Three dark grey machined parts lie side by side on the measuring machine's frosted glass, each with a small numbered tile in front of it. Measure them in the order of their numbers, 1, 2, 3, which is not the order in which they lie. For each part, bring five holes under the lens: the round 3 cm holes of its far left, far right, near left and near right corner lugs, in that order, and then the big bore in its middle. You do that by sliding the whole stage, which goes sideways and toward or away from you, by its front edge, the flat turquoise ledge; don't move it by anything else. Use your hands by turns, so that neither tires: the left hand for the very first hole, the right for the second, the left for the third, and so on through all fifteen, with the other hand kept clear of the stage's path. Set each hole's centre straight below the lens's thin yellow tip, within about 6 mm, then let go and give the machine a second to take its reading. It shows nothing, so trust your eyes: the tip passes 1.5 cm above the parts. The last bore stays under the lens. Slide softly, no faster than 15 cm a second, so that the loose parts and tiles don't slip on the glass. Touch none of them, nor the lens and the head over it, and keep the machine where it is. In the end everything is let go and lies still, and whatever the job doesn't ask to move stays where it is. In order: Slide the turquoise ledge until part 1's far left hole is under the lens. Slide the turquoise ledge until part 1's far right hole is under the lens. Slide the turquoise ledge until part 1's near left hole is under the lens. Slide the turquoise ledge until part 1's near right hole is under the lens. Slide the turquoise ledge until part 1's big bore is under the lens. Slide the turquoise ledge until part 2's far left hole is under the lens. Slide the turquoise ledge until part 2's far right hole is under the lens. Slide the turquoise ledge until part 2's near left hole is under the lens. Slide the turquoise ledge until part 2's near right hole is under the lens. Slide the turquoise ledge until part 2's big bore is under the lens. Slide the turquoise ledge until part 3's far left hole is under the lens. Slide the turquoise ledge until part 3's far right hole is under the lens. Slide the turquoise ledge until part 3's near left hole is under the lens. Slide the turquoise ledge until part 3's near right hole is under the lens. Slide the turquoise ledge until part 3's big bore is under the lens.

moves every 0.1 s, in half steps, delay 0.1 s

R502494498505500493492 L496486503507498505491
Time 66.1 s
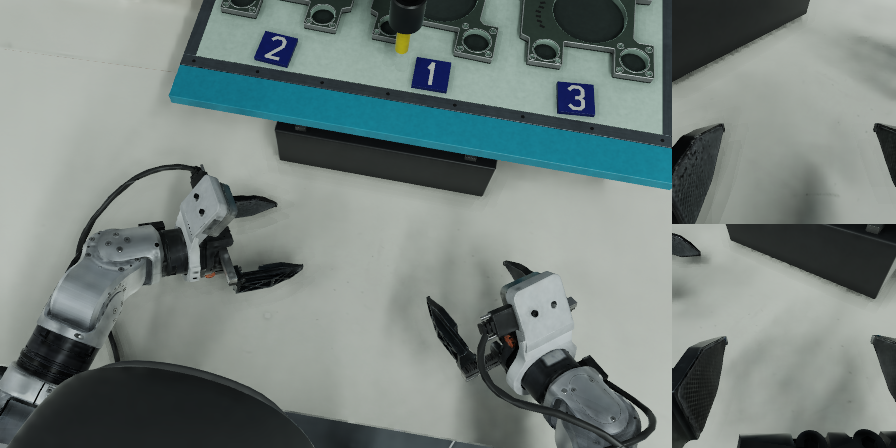C566 R532647297456540580589508544086e547637217 L485661315588534532540481410085e428642258

R503490495507500484492 L495472505517498511491
R507484492515500472489 L488464511526496519486
R510482490519500465493 L483464516534492524490
R514484487521498463489 L477466519536492525485
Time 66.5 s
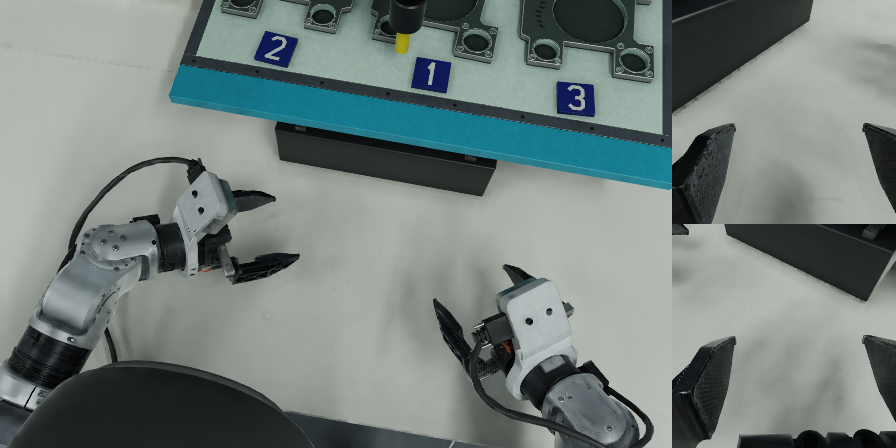C566 R533646295462541583590495544072e547635214 L483655317585536539543497410068e426641258

R513482485520498461492 L476468521538492525490
R515482483520498461488 L470472525538492527486
R516482480522498461492 L469474527538492527490
R520482479522498461489 L467476529538492527485
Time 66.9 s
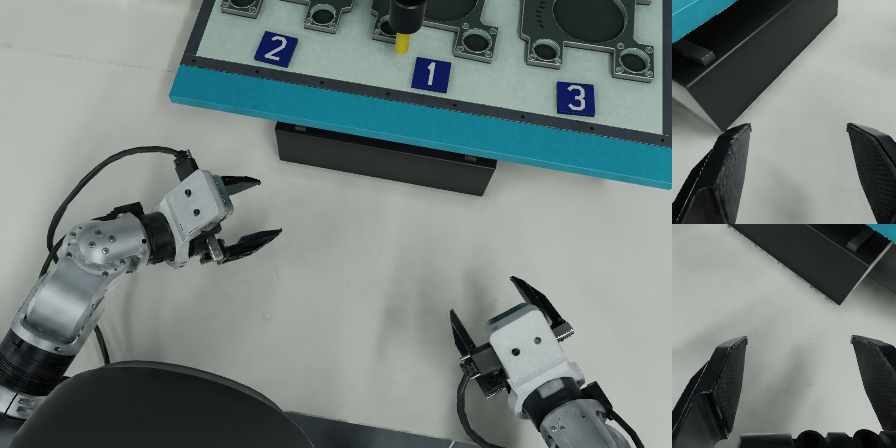C566 R535645292470540587585471543058e546633207 L479650321577538551545523414050e423639258

R520480479524498460492 L467478529538494525490
R520480479524498460491 L465480530540494524490
R520482479524498460495 L465480530540492526494
R520484479522500461500 L466482532540492526500
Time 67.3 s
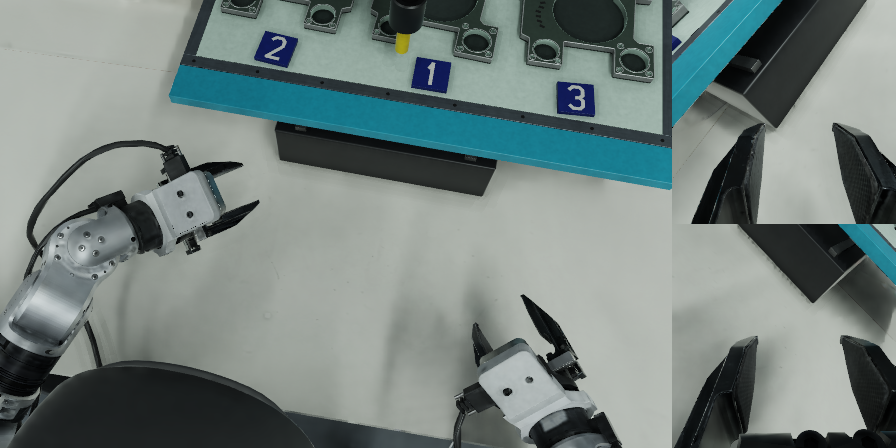C566 R538643287477535591575447539047e544630200 L473646326570536562543549424035e420637258

R520488479520500461500 L465484530538492527500
R518488480520500461500 L467486529538492527500
R516490480520500461500 L467490527538490527500
R515492483520500461500 L470490525538490527500
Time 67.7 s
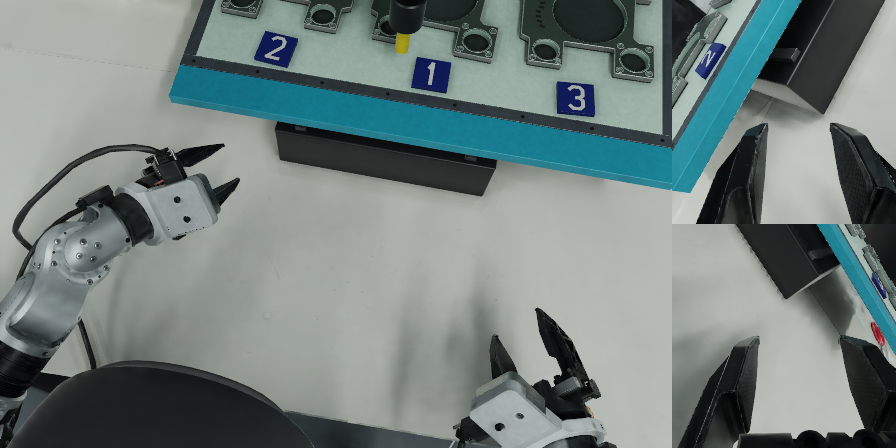C566 R541642284485528595560427531047e541628195 L468644331562530572536570439034e418636257

R513492483519498463500 L472492522538492527500
R510494488513498475500 L481494516526494519500
R508496490513500475500 L482494514525494519500
R510498490515500474500 L481494514528492519500
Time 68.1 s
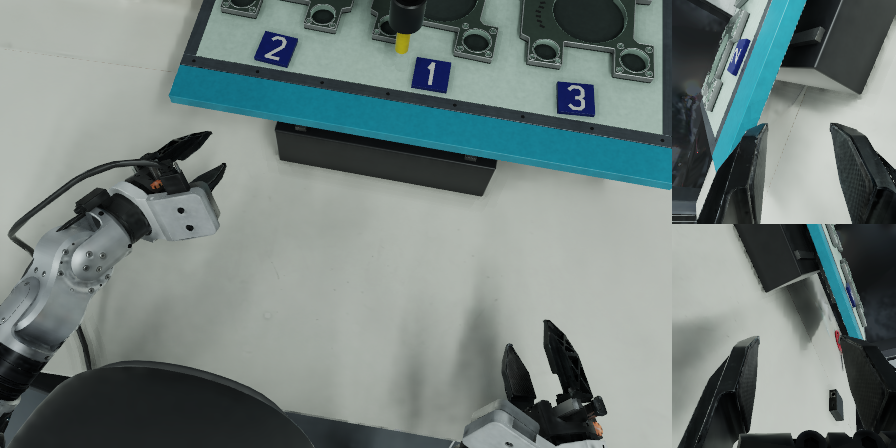C566 R543641282488521597546414524047e539627193 L466642333556524579529584454034e417635256

R508500490512500477500 L482496512524494517500
R506500491511500473500 L482496512527494521500
R508498490514502468500 L484494512534492524500
R506500491517500464500 L484496512538490527500
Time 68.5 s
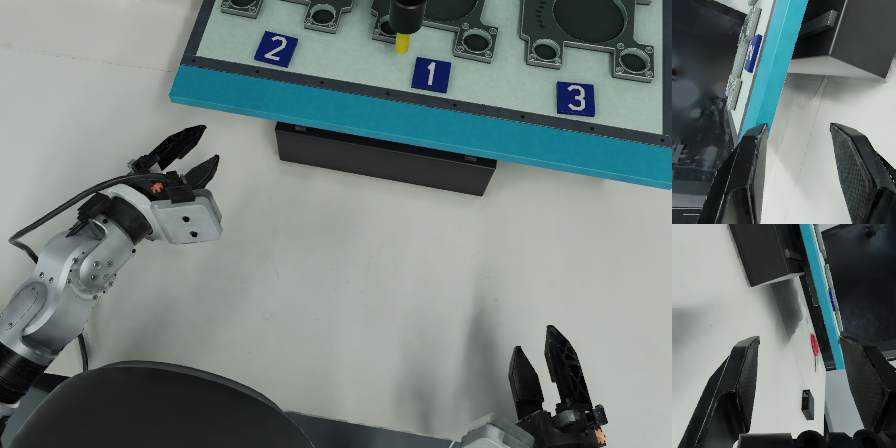C566 R544641280491514599530406516047e538627192 L464641335552516584520593470034e417635256

R506500491519500463500 L486496509538490527500
R505500493515500466500 L487498507536492525500
R503500495514500468500 L487498507534492524500
R502498498511500475500 L489498504526494519500
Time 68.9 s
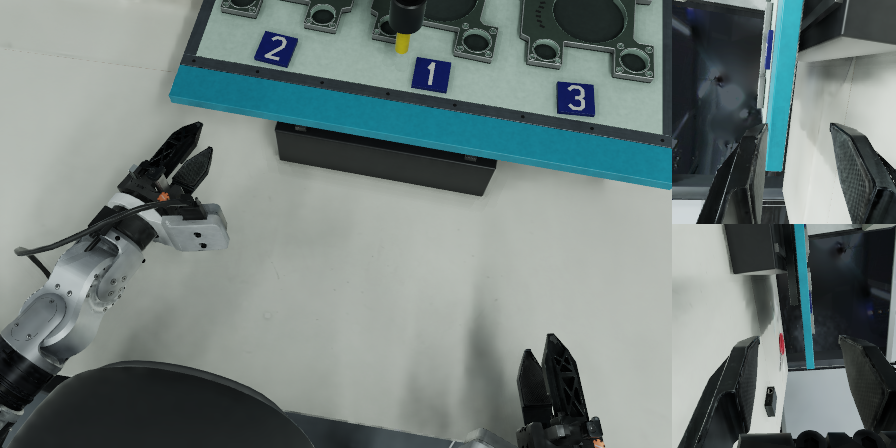C566 R544641279493505600510401506047e536628192 L463640336547504588507599492034e417636255

R502500498508500482500 L491498504519494514500
R500500498504500491500 L493498504510496508500
L493500504505496505500
L493498504
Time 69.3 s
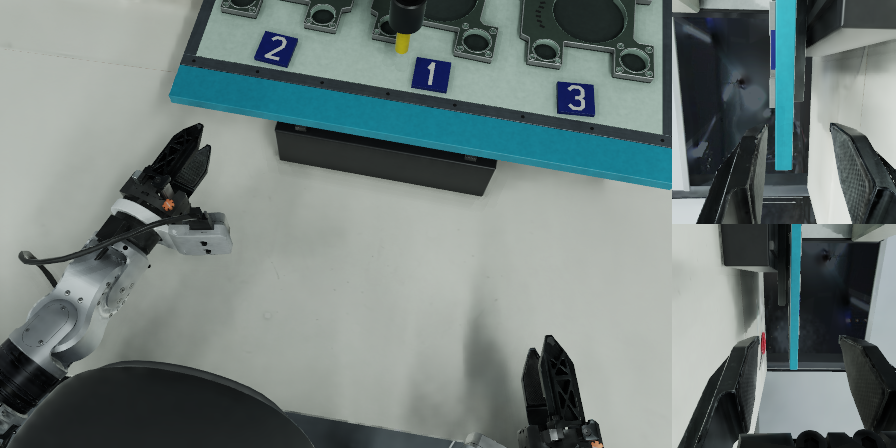C566 R544641279493503600501400503047e535629192 L463641336547500588502600499034e418636255

L493496504
L493498504
L495498503
L495498503
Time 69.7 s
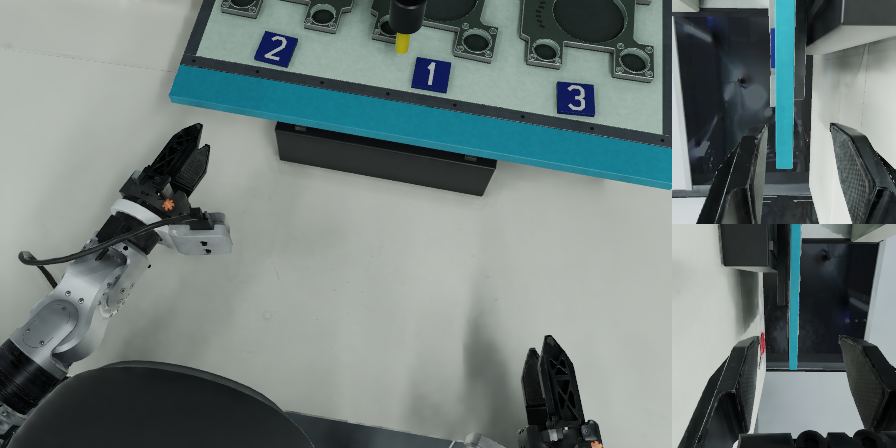C566 R544641279493502600502400502047e535629192 L463641336546500589501600499034e418636255

L496498501
hold
hold
hold
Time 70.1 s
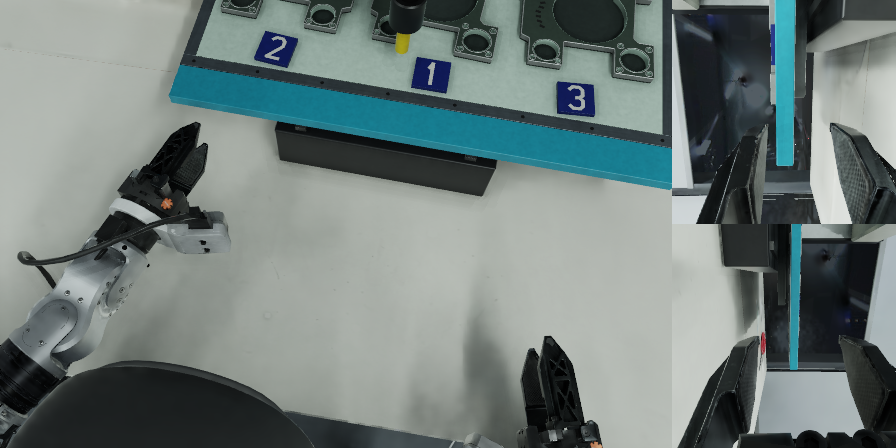C566 R544641279493502600502400503047e535628191 L462640336545500589501600500034e418636256

hold
R500498492 L502494512
R501496484 L505490525
R505494483 L508490545
R505488487 L510494555
R506490491 L508504549
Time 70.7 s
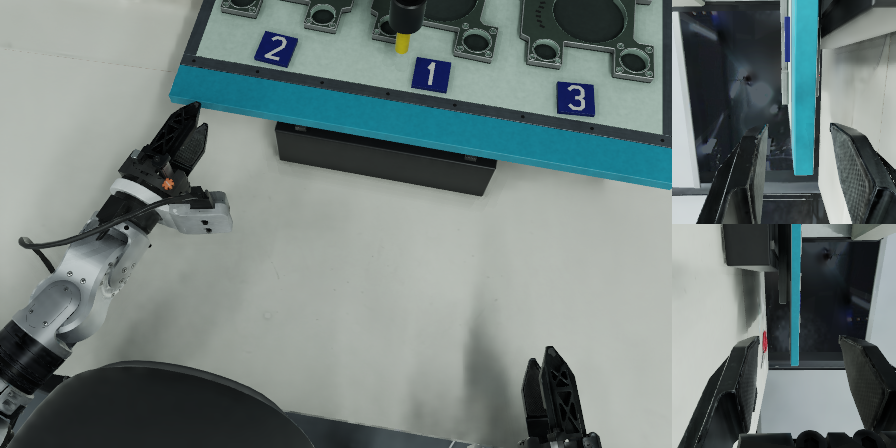C566 R545641276493503600503400503047e534627190 L463636343545497589501600503034e420635260

R505492493 L506512540
R504494497 L506514527
R504496497 L506508521
L507506513
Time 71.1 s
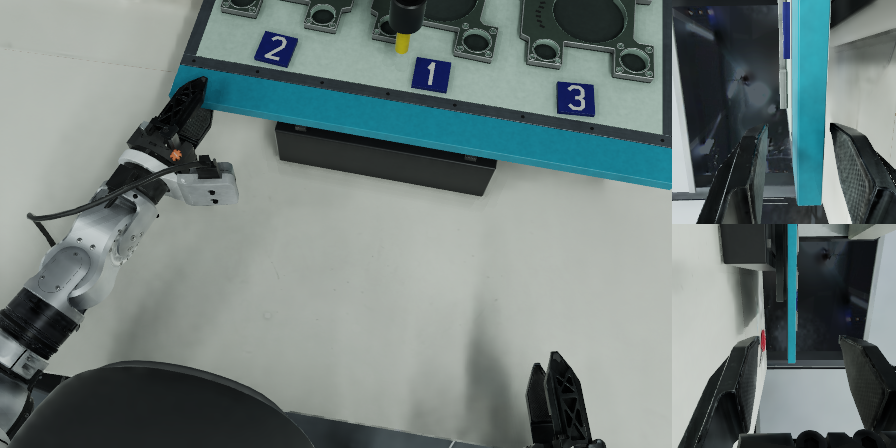C566 R545640275493502600503400502047e534626189 L463638349544499590500600501034e422634265

L506502507
L507502503500502498473
L507500503500502498473
L507498503500502498486
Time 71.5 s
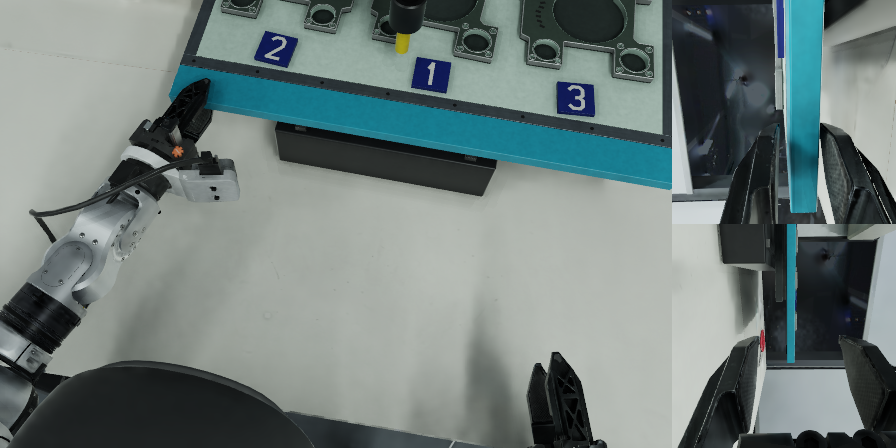C566 R545640275493502600502400502047e534626189 L463639350545500590500600500014e423634266

L506498501500502498494
L504498491500502498494
L504498479500502498494
L501498457
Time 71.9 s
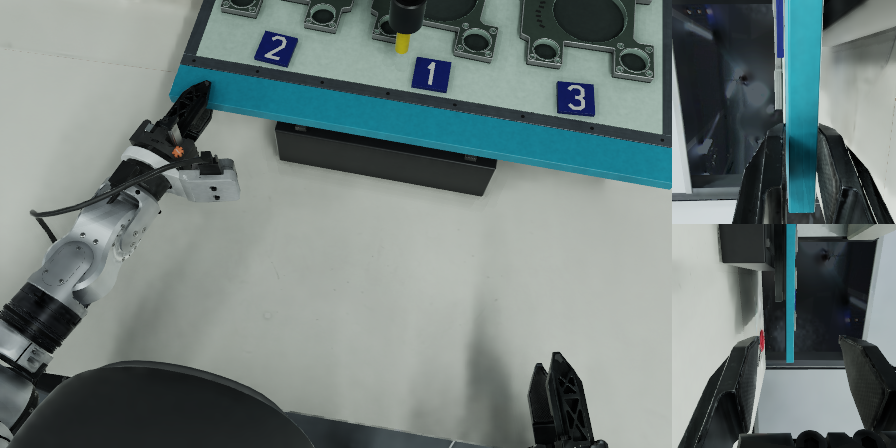C566 R545640275493502600502400502047e535626189 L463639349544499590501600500014e422634265

L498498443
L499498435
L501498434
L502498432
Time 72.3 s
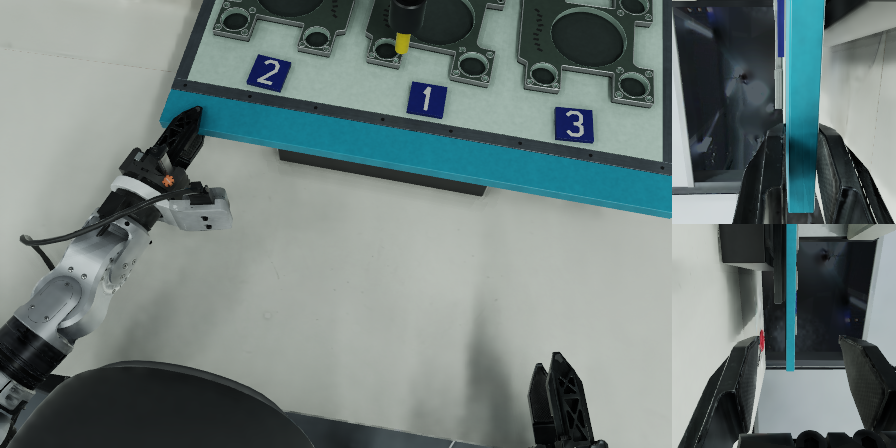C566 R545640275493502600502400502047e535626189 L461639339544499590501600500014e418635257

L502498432
L502498430
L502498430
L504498430
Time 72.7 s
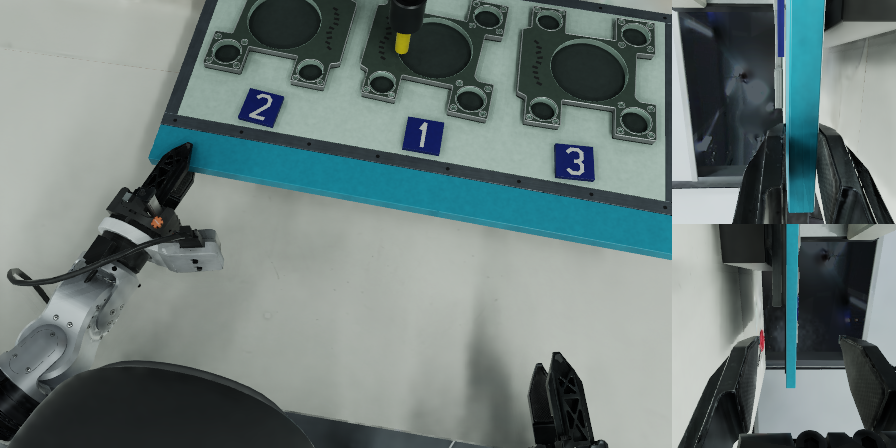C566 R545640275493502600502400502047e535626189 L460639328544499590501600500014e415635248

L502498434
L504498452
L505498458
L506500462
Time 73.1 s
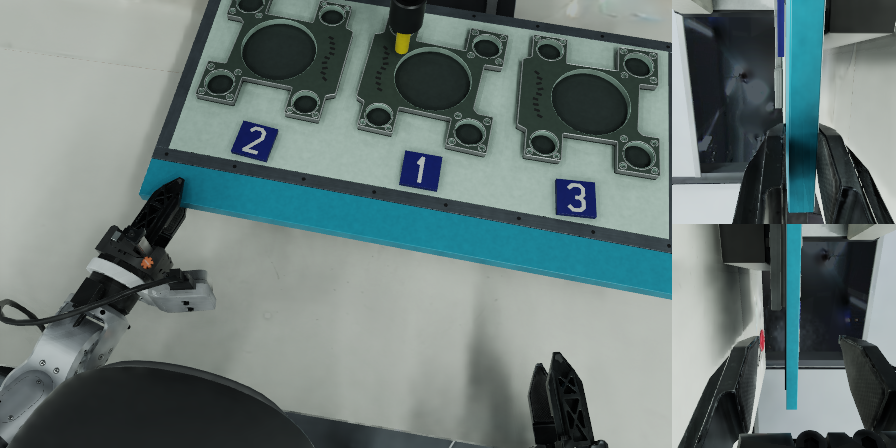C566 R545640275493502600502400502047e535626189 L459639320543499590501600500014e412634241

L505498464
L506500468
L506500470
L506500472
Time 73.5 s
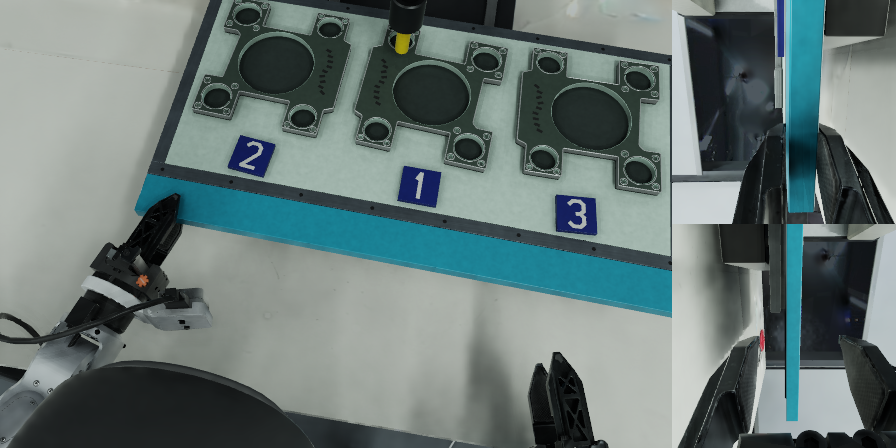C566 R545640275493502600502400502047e535626189 L459639315543499590501600500014e411633237

L507500474
L506500472
L508500478
L508498480
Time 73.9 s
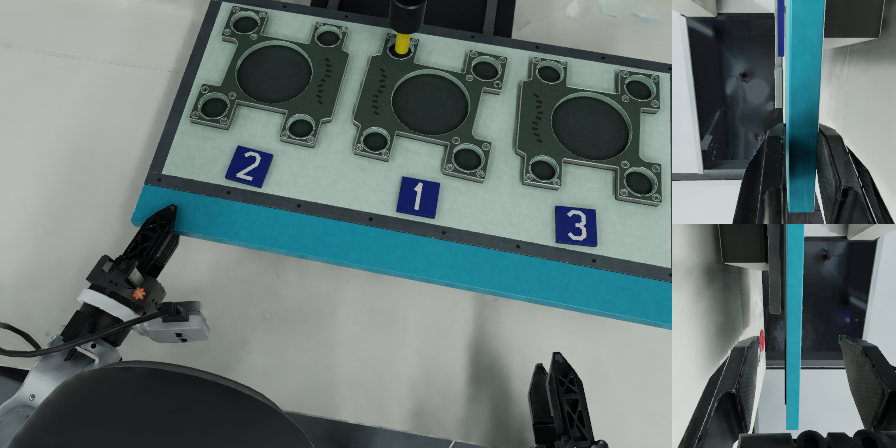C566 R545640275493502600502400502047e535626189 L458639313543499590501600500014e411632235

L508500480
L508500482
L509500486
L510500488
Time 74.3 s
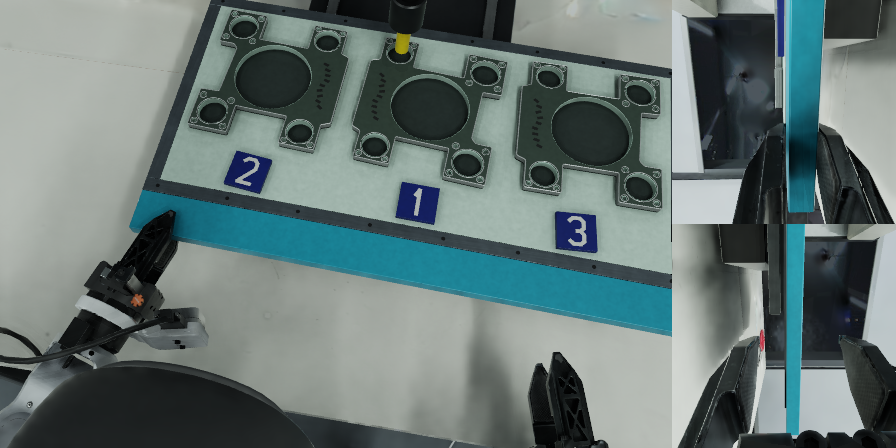C566 R545640275493502600502400502047e535626189 L458639312543499590501600500014e411631233

L510500488
L510500488
L510500488
L508500490
L509500492
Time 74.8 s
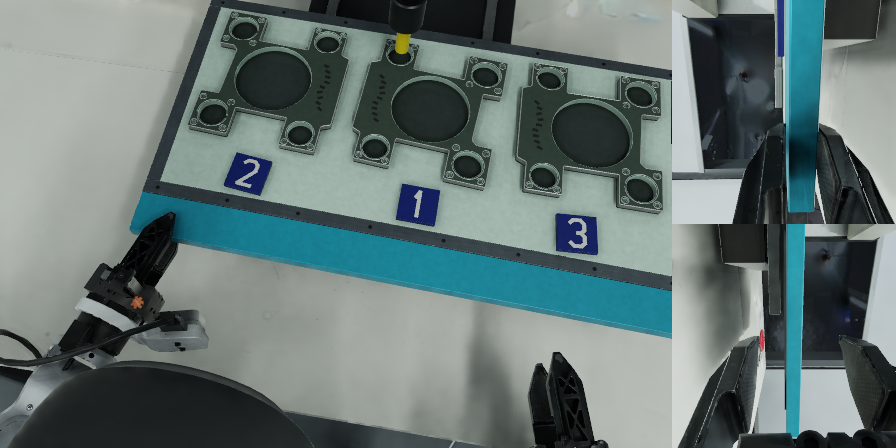C566 R545640275493502600502400502047e535626189 L458639311543499590501600500014e411631233

L507500494
L507500496
L505500497
L504500497
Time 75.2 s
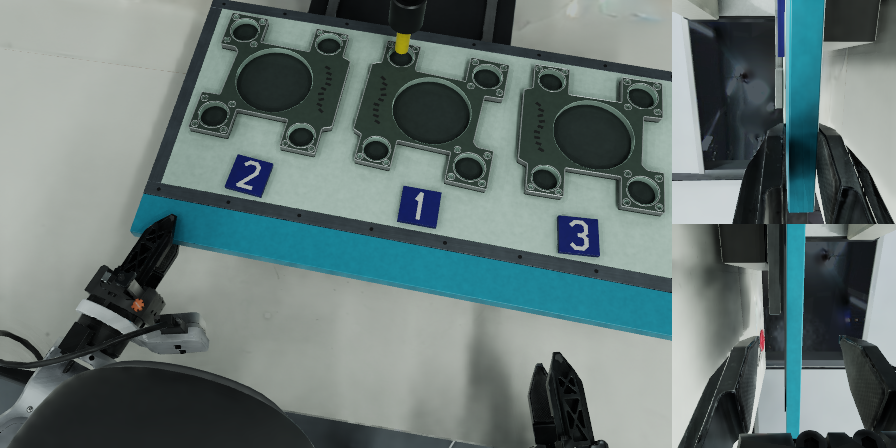C566 R545640275493502600502400502047e535626189 L459639310544499590501600500014e411631233

hold
hold
hold
hold
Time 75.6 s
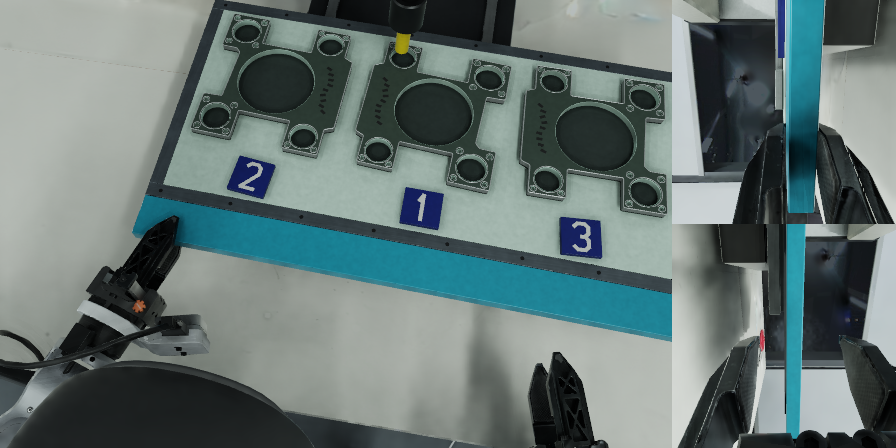C566 R545640275493502600502400502047e535626189 L459639310545499589502600500014e411631233

hold
hold
R503500516 L498500500500500500533
R507500531 L498500502500500500533
R513500552 L480506500498490502522
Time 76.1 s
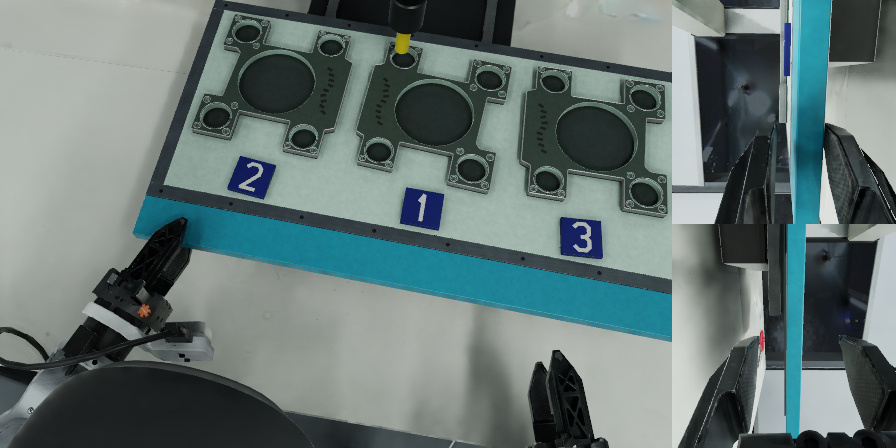C566 R545639278492502600501400502047e536627191 L462638309549498587503600501042e410631232

R516502564 L478508490498490502500
R517506560 L472504475500494502500
R512508549 L468496466
R509508533 L456496464
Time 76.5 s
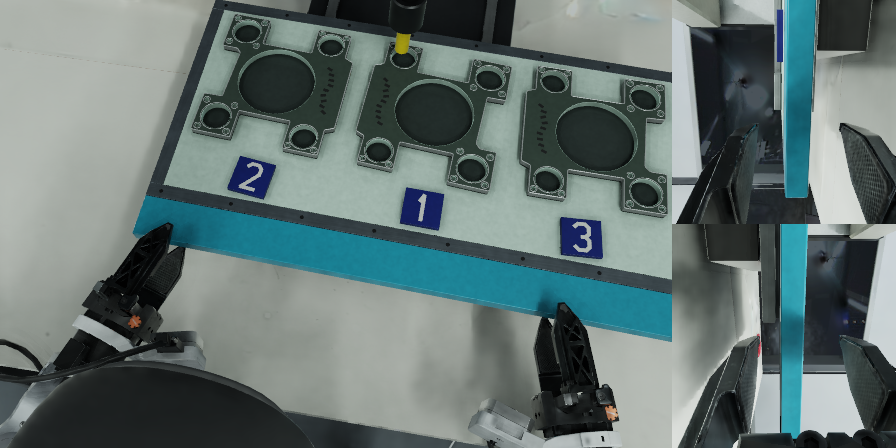C566 R548639288492502600502400502047e540632198 L457639305546500589501600500046e409627228

R505504523 L448494466
R503502516 L448494476
R500500510 L452496484502500500500
R499500506502502500490 L460500492
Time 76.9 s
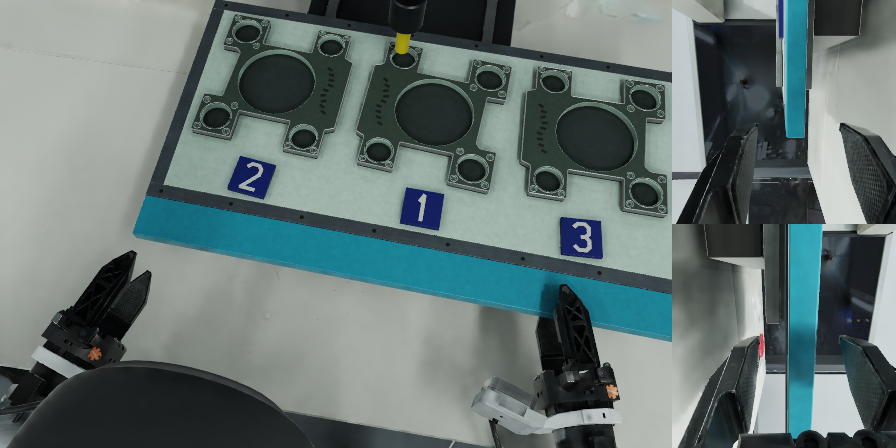C566 R549640291493503600502400503047e542633201 L450638299547499588501600501046e406618223

R499498504502500500490 L464502493
R499496504502500500464 L469502496
R497496505502498498469 L471504496
R497496505502500500483 L477504497
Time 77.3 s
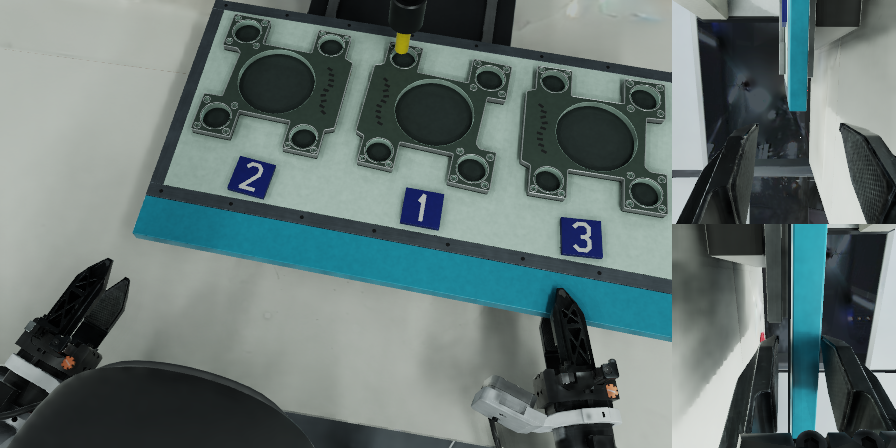C566 R549640291494502600503400503014e542633201 L446638297548498588502600501046e404614222

R497498505500500498493 L479506496
R489498504500500500493 L484506499
R479498506500498500493 L486506501
R463498510 L488506502
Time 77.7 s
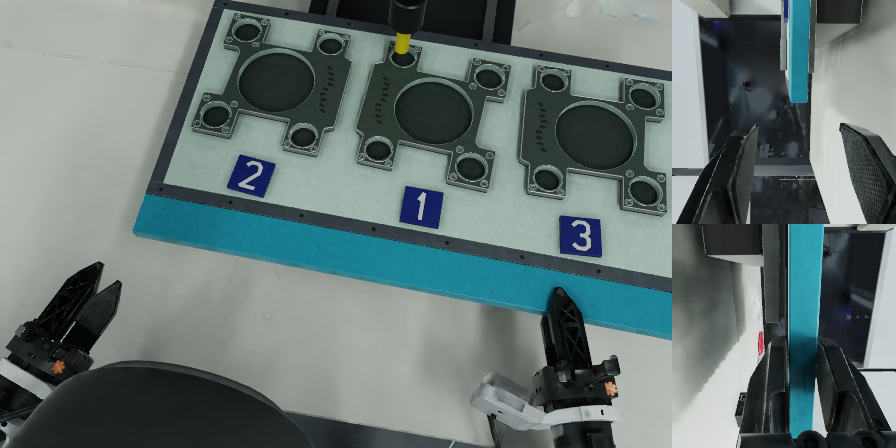C566 R549640291495502600503400503014e541634202 L445638296548498588502600502046e404612222

R450498513 L488508502
R438498515 L488508502
R433498514 L488508502
R433498514 L490506502
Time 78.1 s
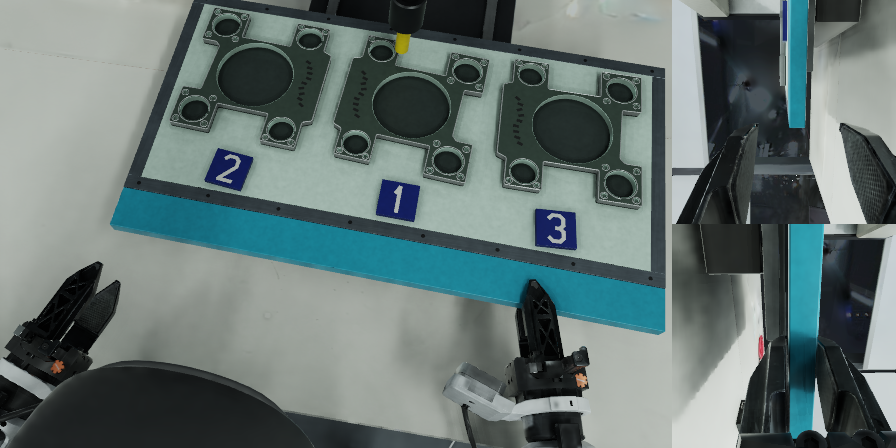C566 R541640294496502600503400503014e537637203 L444638296547498588501600501046e404612222

R437498513 L492502502
R451498510 L496502501
R457498509
R460498506
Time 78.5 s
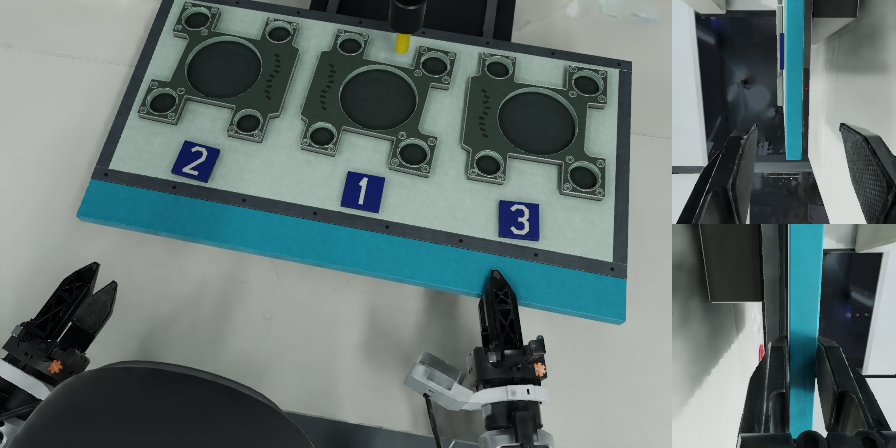C566 R534640296496502600503400503014e533640204 L443639297546499589501600501046e404612222

R465498507
R466498505
R468498505
R470496504
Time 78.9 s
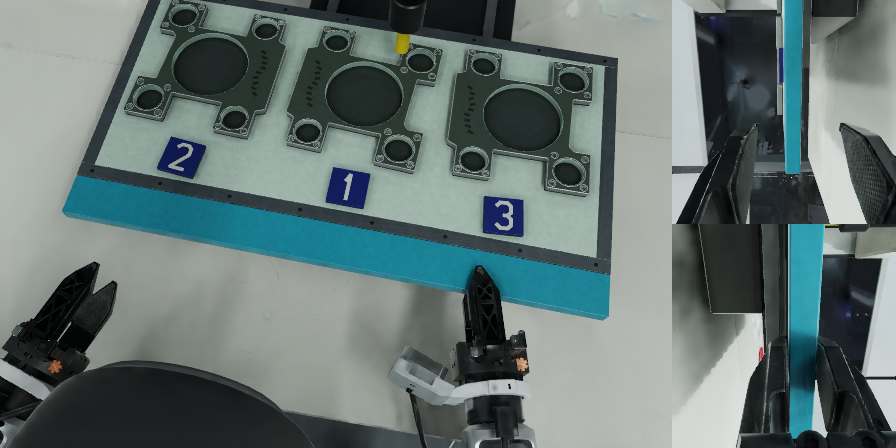C566 R530640297496502600502400502014e531641205 L443639297546499589501600501046e404612222

R472498504
R472498504
R474498503
R474498503
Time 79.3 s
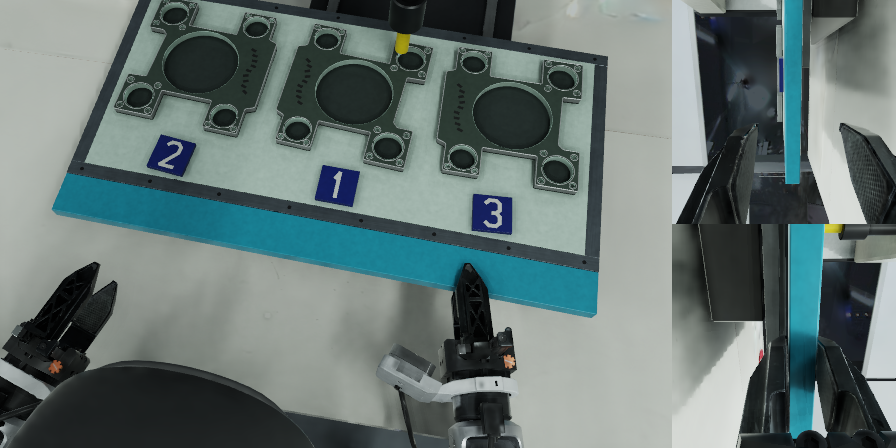C566 R528640297496502600502400502014e530642206 L443639297546499589501600501046e404612222

R480498502
R484496501
R486496501
R486498501
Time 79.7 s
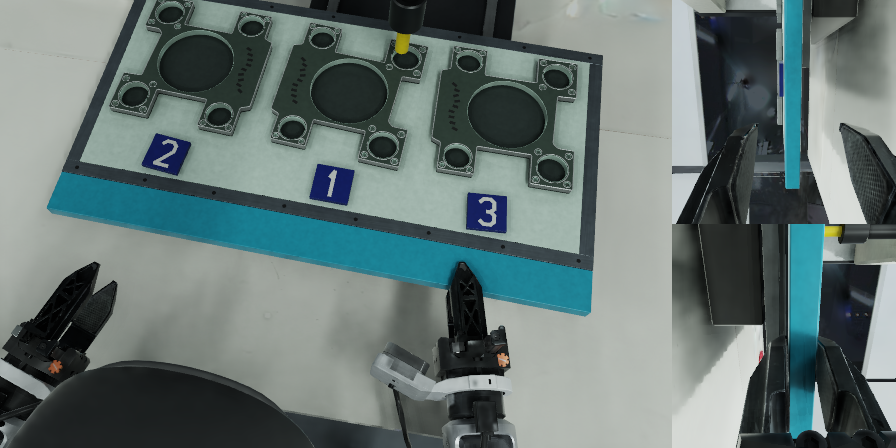C566 R527640297496502600502400502014e529642206 L443639297546499589501600501046e404612222

R486498501
R486498501
R486498501
R488498501
R490498500
R492498500
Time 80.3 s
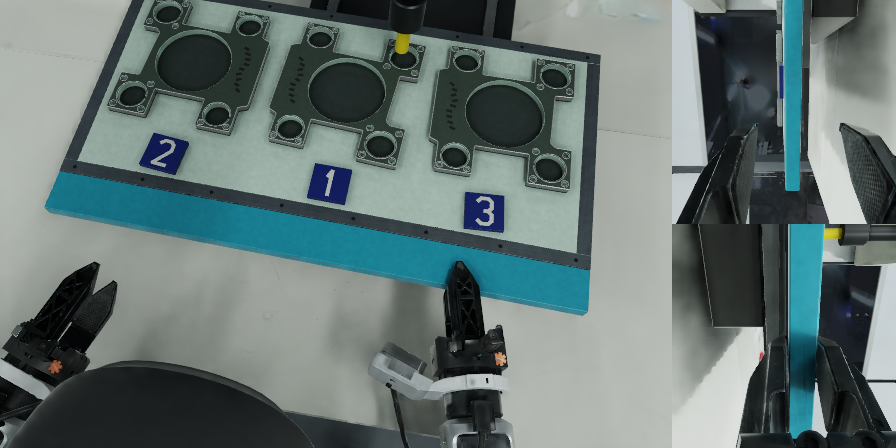C566 R527640298496503600502400503014e529643206 L443639297546499589501600501046e404612222

R494498499
R494498499
R494498499
R496498499
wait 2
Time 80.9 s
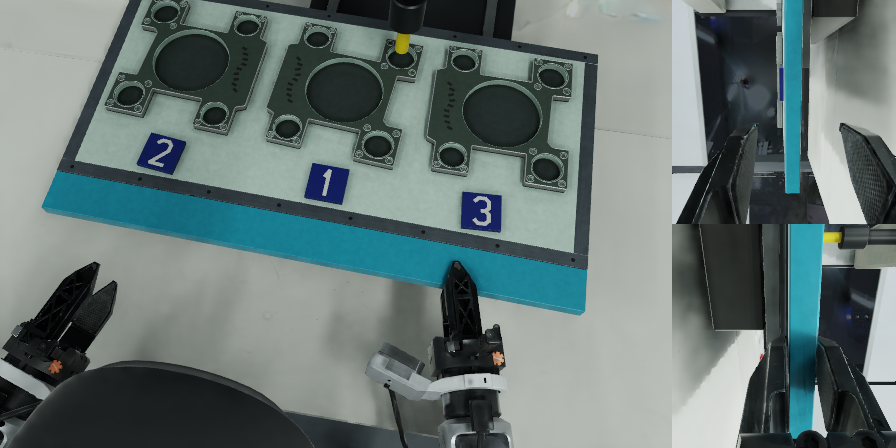C566 R526640298495503600502400503014e529643206 L443639297546499589501600501046e404612222

hold
hold
hold
R502498500500502500533 L504498518
R502498500500502500533 L507498533
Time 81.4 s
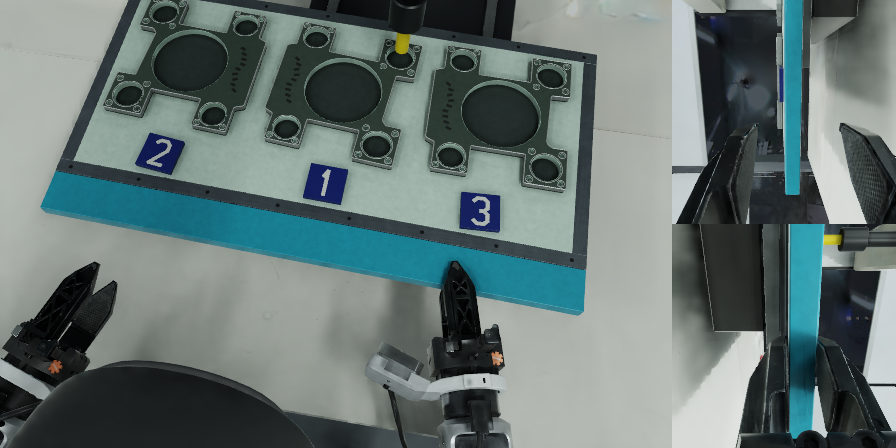C566 R523639297491502600502400502023e529642206 L444638297547499588501600501046e404614223

R515504493498508500522 L510500557
R519508486498510500505 L511502569
R514504487498506500500 L506504550
R513502477 L502508536
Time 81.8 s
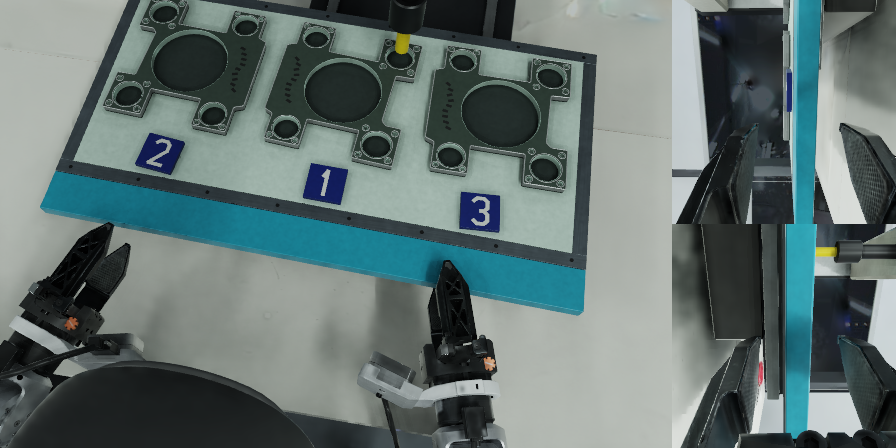C566 R523639295491502600502400502045e529641203 L446637308547497588501600502046e404619230

R519502465 L503508536
R533502452 L505502536
R544498448 L504504528
R554498454502506502500 L499502516
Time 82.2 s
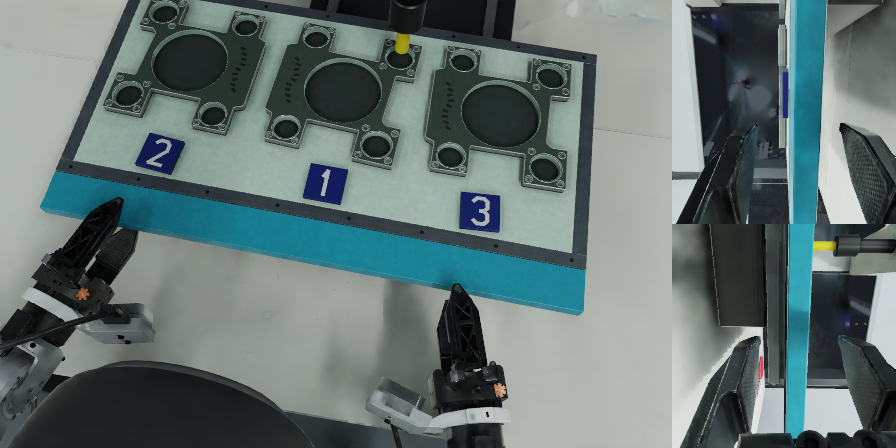C566 R527640288491503600501400503045e530636197 L447639314547499589501600501046e404621234

R559496461502506502500 L500500510
R555498470502506502500 L499498506500502500491
R552502475500506502500 L501496504502502500491
R545502480498508502500 L499496504502502500465
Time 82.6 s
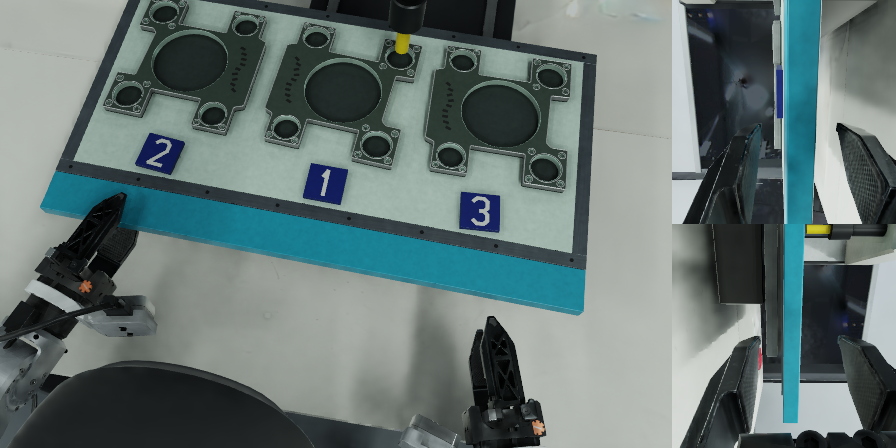C566 R533639282491501600501400501045e534630192 L447639315546500589501600499038e405622235

R539504484498508500500 L501492504502500500470
R534504485498508500500 L500494502502500500484
R532506487498506500500 L500498502500500502494
R528506488498506500500 L509496506500502500494
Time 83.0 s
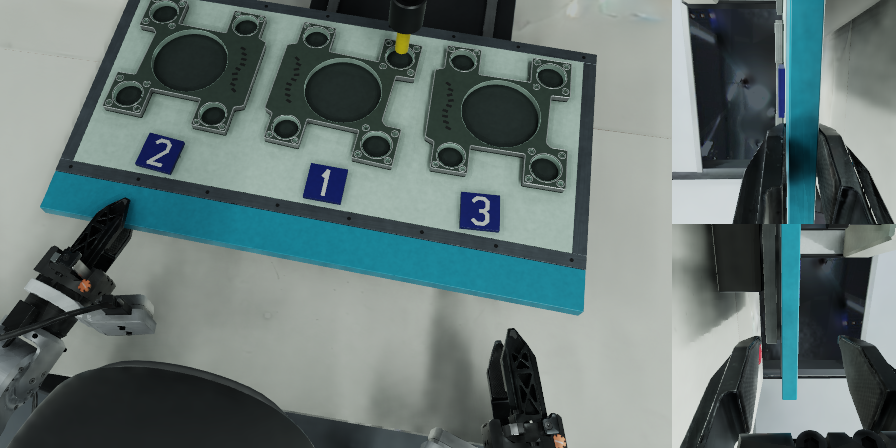C566 R536639280491501600502400501045e535627190 L447639315546499589502600501014e405623236

R527506490498508500500 L519498512500500500494
R523506491498508500500 L533498522
R521504494498508500500 L545498527
R520506496498506498500 L551498528
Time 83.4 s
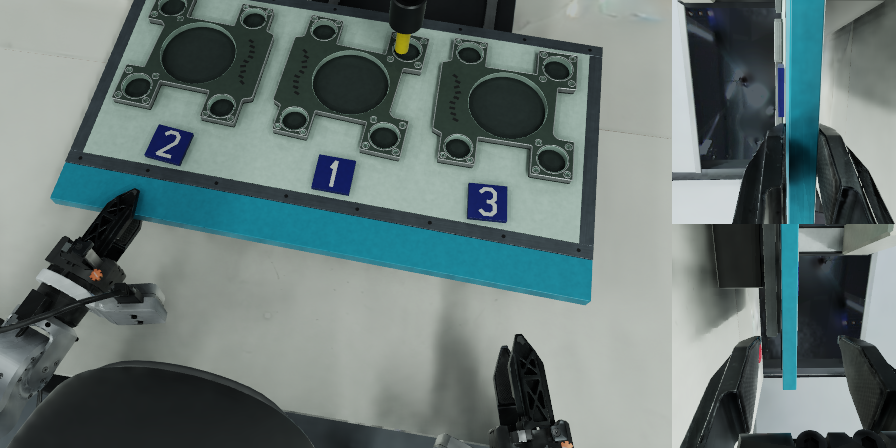C566 R537639279491500600502400501045e535626190 L451639319545499589501600500014e407626240

R518506496498506498500 L553498530
R518506496498506498500 L553498530
R518504498498508498500 L553498530
R516504499498506500500 L555498529
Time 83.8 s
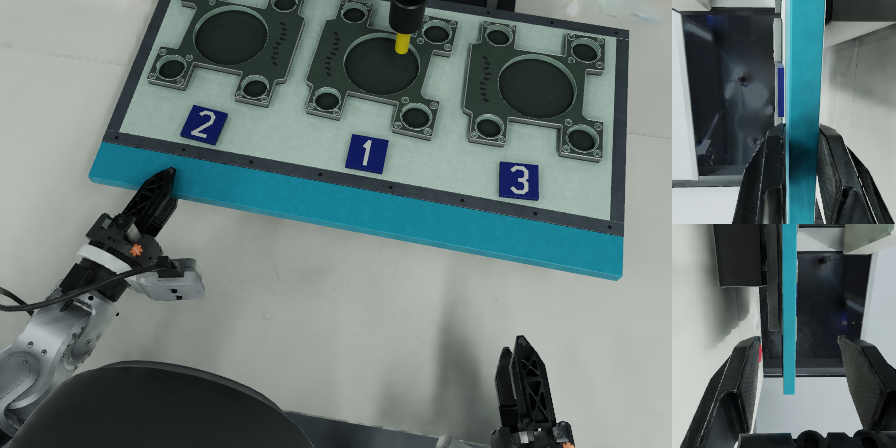C566 R538639279492501600502400501045e535626190 L459639325545500589501600500014e411632247

R510504498 L556498531
R506504499 L556498531
R502500500 L553498528
L539498518
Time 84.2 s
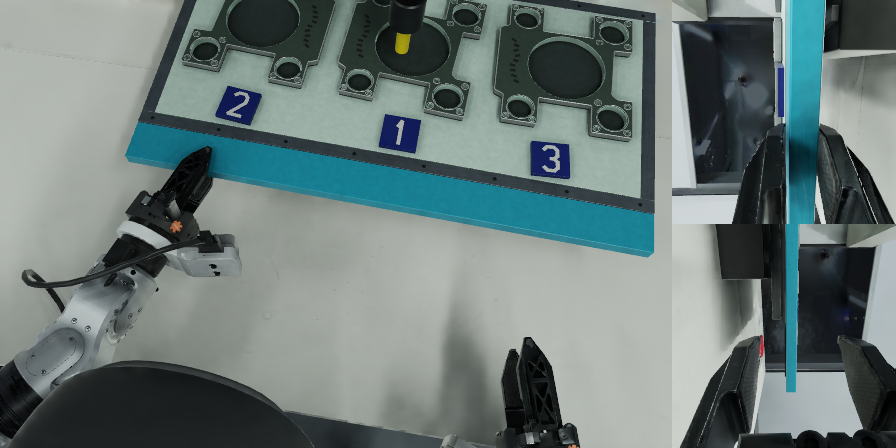C566 R540640279494502600502400502045e535626190 L467639331545500589501600500014e417636253

L534496515
L532496514
L531496512
L529496510
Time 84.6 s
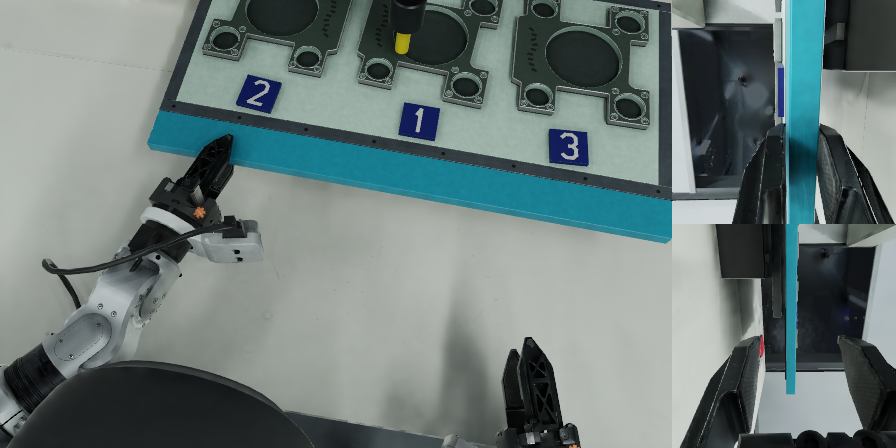C566 R540640279494502600502400502045e535626190 L471639334545500589501600500014e421638257

L526496509
L526496509
L524496507
L524496507
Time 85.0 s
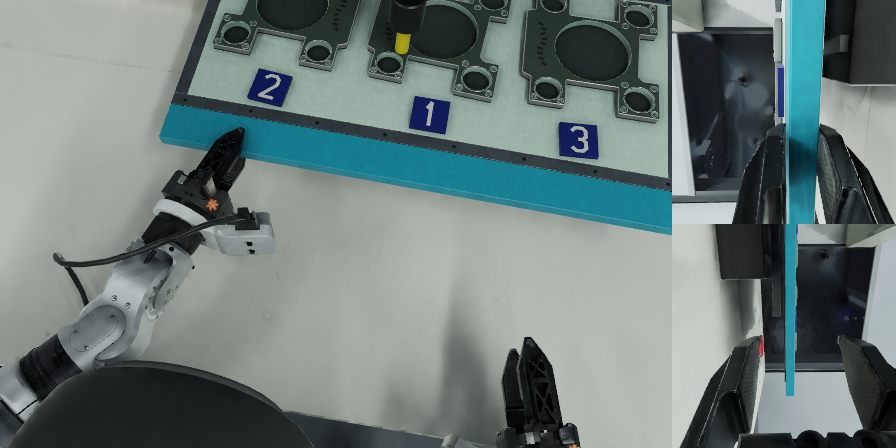C566 R539640279494501600502400502045e535626190 L474639336545500589501600500014e423638259

L524496505
L521496504
L516496501
L514496499
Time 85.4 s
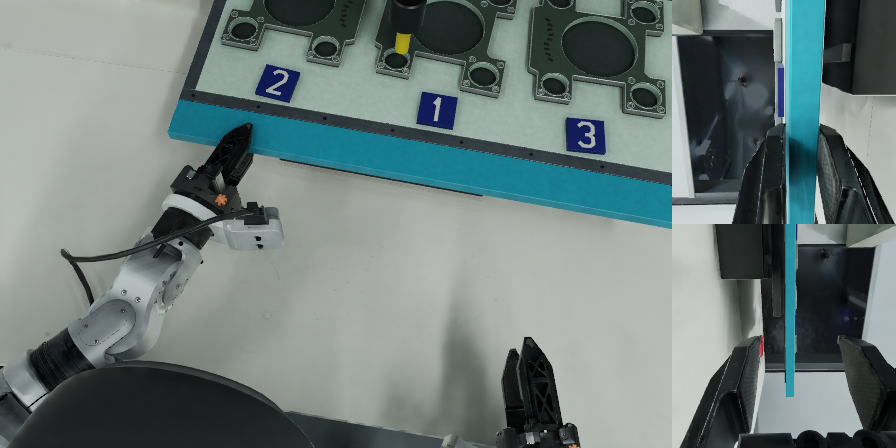C566 R539640279494501600502400502045e535626190 L476639337545500589501600500014e425639261

L514496499
L514496499
L514496499
L512496498
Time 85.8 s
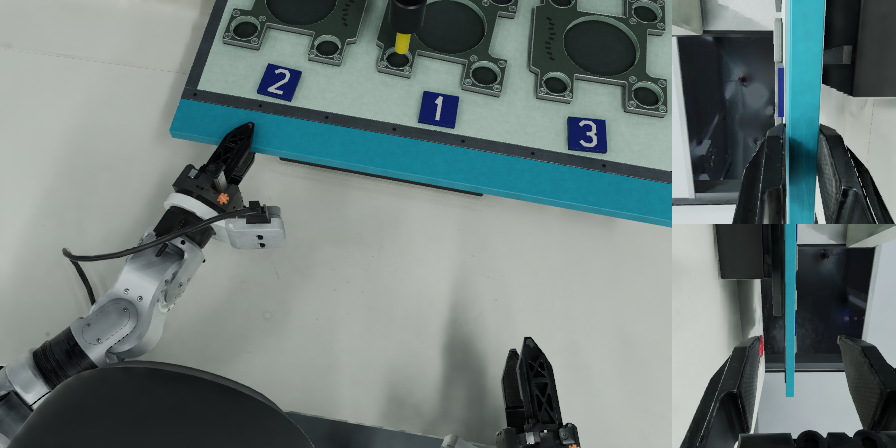C566 R539639279494501600502400502045e535626190 L476639337545500589501600500014e425639261

L509496496
L507496496
L505496497
L505496497
L506496499
L506496499
L506496499
L504496499
L502498500
L502496500
hold
R503500516 L502498500500502500533
